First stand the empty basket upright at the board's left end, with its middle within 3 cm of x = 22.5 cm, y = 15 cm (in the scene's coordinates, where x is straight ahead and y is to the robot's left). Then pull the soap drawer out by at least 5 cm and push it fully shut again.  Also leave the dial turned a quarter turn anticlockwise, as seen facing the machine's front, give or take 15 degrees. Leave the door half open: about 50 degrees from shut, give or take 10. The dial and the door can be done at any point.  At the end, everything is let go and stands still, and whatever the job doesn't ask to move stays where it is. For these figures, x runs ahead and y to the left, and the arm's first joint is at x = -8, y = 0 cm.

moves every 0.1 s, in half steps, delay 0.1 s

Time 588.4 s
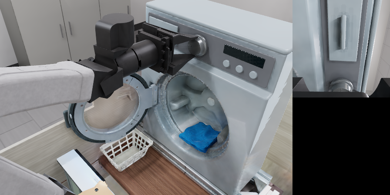C536 R525560388574504567502400504040

R503494501
R502494499504500499516
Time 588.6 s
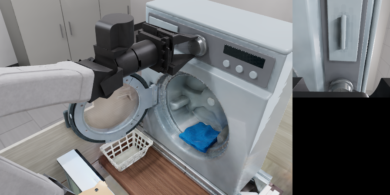C536 R525560388574504567502400504040

R500494500504500499516
R497498497504500501513
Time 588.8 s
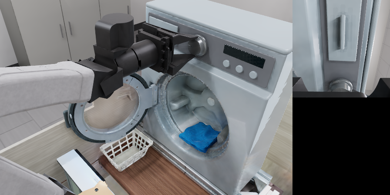C536 R526558387574500567499400501059

R494516496
R469514502
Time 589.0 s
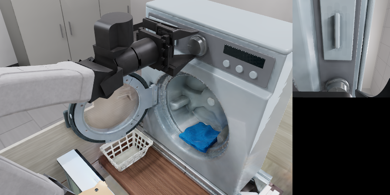C536 R526558387575500567499400501055

R447514505
R431508527497498505494
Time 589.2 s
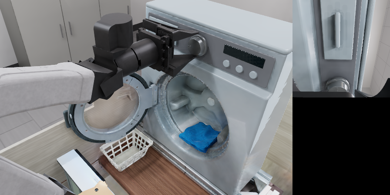C536 R525558387575500566499400501055

R428506544496496506494
R438508554492500507500
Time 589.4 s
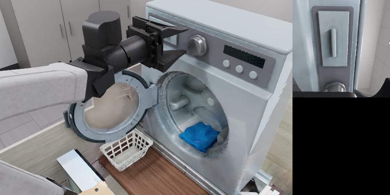C536 R516556392573497568498400498046

R462510538490504508500
R471506539492506507500
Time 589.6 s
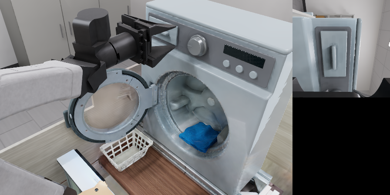C536 R512557396572498569498400499049

R474506538492506507500
R472506545491502505500
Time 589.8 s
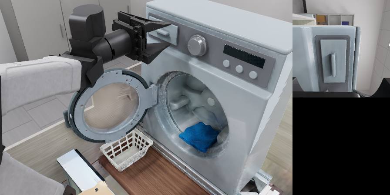C536 R511556398574498567498400499049

R472508543491500505500
R479506532493500504500
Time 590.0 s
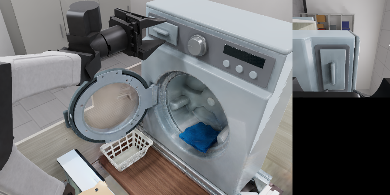C536 R508556402574498567499400499049

R485504524493500504500
R492508521493500504495
